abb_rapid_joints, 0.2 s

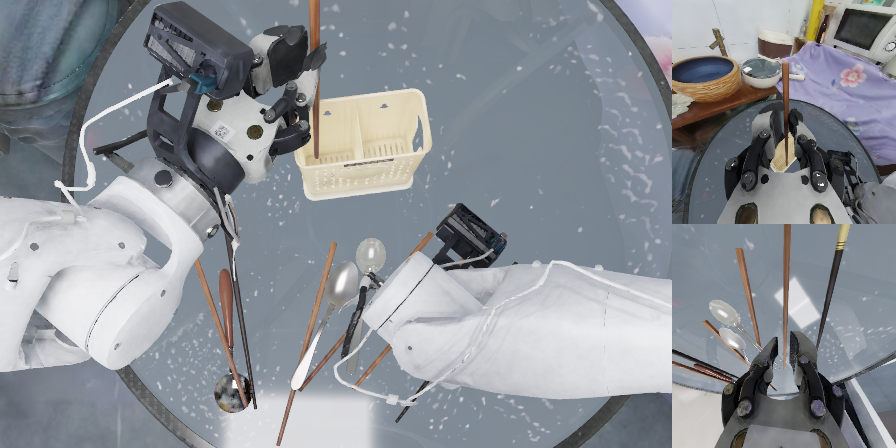R joints -5 -70 -28 -100 122 45 -53, 316 -51 41, 14 -3 -99, -56 -82 -5, 15. L joints -36 -50 58 -125 -35 26 50, 482 79 363, 84 -52 -12, -51 -85 11, 6. Camera 212 30 943, 22 2 -97, 10 -100 0
T_ROB_R: MoveAbsJ [-4.9,-70.3,-28.0,-99.9,122.5,45.4,-52.8], vmax, fine, tool0;
T_ROB_R: g_MoveTo 15.3;
T_ROB_L: MoveAbsJ [-35.6,-50.3,57.9,-125.5,-34.6,25.5,50.2], vmax, fine, tool0;
T_ROB_L: g_MoveTo 5.7;

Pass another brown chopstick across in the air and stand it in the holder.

T_ROB_R: MoveAbsJ [-5.0,-71.8,-27.7,-96.0,125.4,48.0,-51.2], vmax, fine, tool0;
T_ROB_R: g_MoveTo 17.0;
T_ROB_L: MoveAbsJ [-32.1,-50.5,57.5,-122.5,-31.8,24.5,53.7], vmax, fine, tool0;
T_ROB_L: g_MoveTo 0.0;
